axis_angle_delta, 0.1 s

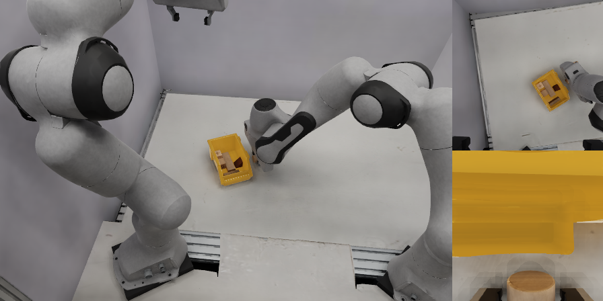R 417 104 20, 7 2 -100, 90 43 7, 39. L 425 319 562, 0 -1 -100, -15 -99 1, 78. Camera -434 123 993, 67 8 -74, 11 -99 0

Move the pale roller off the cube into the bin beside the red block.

right position: -0.2 -0.1 0.2; rotation: -0.04 0.60 -0.80 0.2; gripper: 3.9
left position: 0.0 0.0 0.0
